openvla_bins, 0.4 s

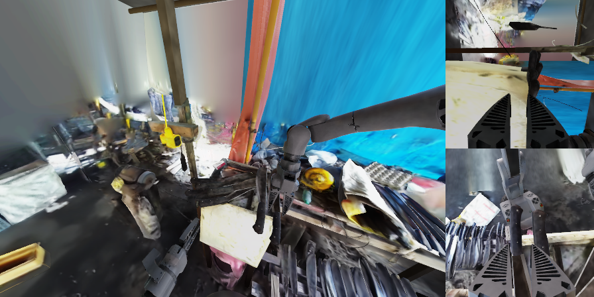R 235 268 561, -11 95 30, -91 -21 35, 46. L -119 345 581, 38 -41 83, 2 -89 -45, 37. Base. Camera 563, 0 -87 -50

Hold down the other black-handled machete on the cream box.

74 84 154 127 173 157 100 125 106 125 127 139 135 82 128 128 128
